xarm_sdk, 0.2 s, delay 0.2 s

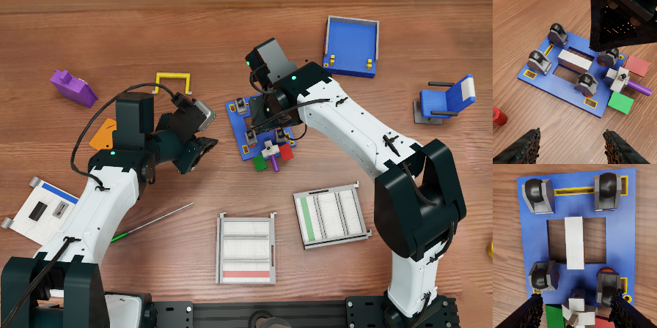R 395 -11 101, 25 14 -96, 23 -97 -8, 40. L 342 115 138, 45 -63 -63, -77 -63 7, 38. Camera 18 46 899, 33 -1 -95, -3 -100 0
right.set_servo_cartesian([394.6, -11.4, 101.0, -175.0, -16.2, 11.9])
right.set_gripper_position(382)
left.set_servo_cartesian([342.4, 115.3, 138.3, 173.3, -50.3, -45.6])
left.set_gripper_position(358)

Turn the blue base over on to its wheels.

right.set_servo_cartesian([416.5, -0.1, 85.3, -179.7, -15.6, 14.8])
right.set_gripper_position(389)
left.set_servo_cartesian([357.8, 133.6, 158.1, 174.8, -49.1, -39.7])
left.set_gripper_position(365)
